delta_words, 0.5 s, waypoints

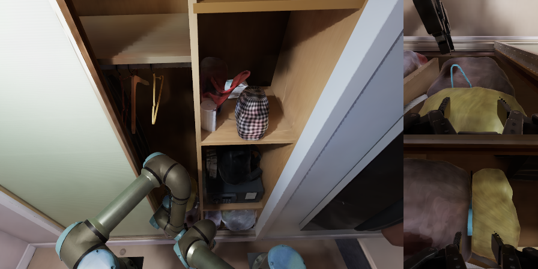R -154 1545 519, -27 1 96, 0 -100 1, 43. L -215 1406 580, 0 97 23, -100 0 -1, 66. Camera 1962, -2 73 69, 100 2 0

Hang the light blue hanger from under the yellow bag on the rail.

R left 9 down 6 away 24 tipaway 0 open 1 L right 5 down 54 away 1 tipaway 2 ccw 1 close 1
